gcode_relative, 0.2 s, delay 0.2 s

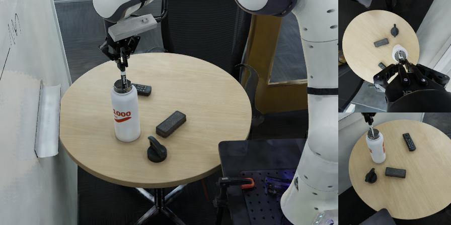R 427 491 314, -1 -2 -100, -50 87 -1, 17. Camera -588 398 1010, 74 -4 -67, -6 -100 -1

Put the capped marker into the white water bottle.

G91 G1 X0.2 Y0.0 Z-11.6 A0.0 B0.0 C0.0 S0.3
